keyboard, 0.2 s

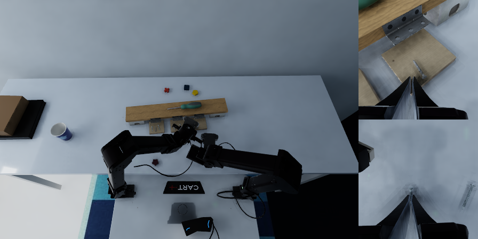R 120 920 309, 6 90 43, 99 -1 -11, 3. L 62 912 453, 44 59 68, 83 2 -56, 3. Camera 933, -1 87 49, 100 1 0

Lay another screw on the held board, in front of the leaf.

R> r14 s3 x3 L> x1
